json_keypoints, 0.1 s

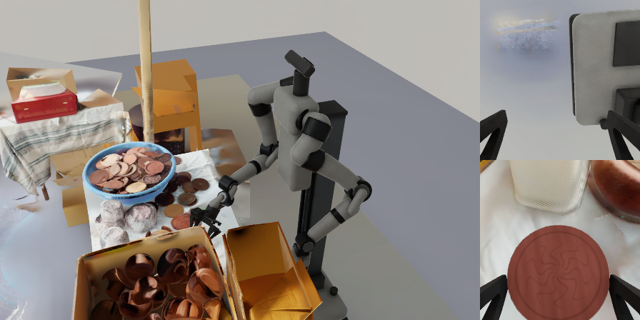R 468 62 15, 61 36 -71, 50 -86 0, 87. L 123 295 -167, 9 -1 -100, -8 -100 0, 89. Base. Camera 706 1310 1256, -26 -78 -56, -95 32 0
{"right": {"points": [395.0, 19.1, 99.8, 441.6, 108.2, 15.1, 495.3, 15.6, 15.0]}, "left": {"points": [112.6, 295.8, -47.2, 118.7, 240.2, -166.5, 127.8, 348.8, -166.9]}, "base": [0.0, 0.0, 0.000]}

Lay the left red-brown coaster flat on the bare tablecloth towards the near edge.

{"right": {"points": [395.1, 19.1, 99.9, 443.5, 104.8, 15.1, 493.4, 19.1, 15.0]}, "left": {"points": [112.4, 295.8, -47.2, 118.6, 240.2, -166.5, 127.7, 348.8, -167.0]}, "base": [-0.1, -0.2, 0.000]}
